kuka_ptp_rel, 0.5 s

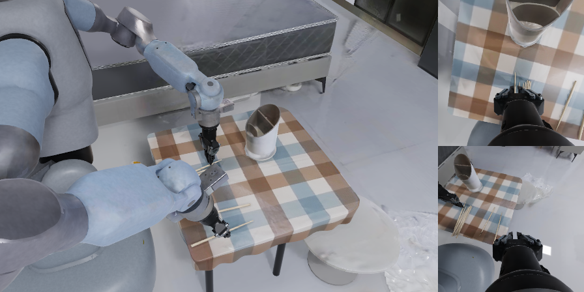R joints 34 -6 -101 124 87 -30 21, 339 -346 169, 41 11 -91, 26 -97 0, 15. L joints 4 -67 58 -77 -143 19 -71, 436 54 21, 0 0 -100, 19 -98 0, 14. Camera 121 -862 977, 26 69 -67, 93 -36 0

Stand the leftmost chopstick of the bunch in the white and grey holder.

R: GRIP(15.6)
L: PTP_REL {A1 -1.37, A2 -0.34, A3 3.13, A4 0.86, A5 -1.17, A6 -0.88, A7 2.27}
L: GRIP(14.7)
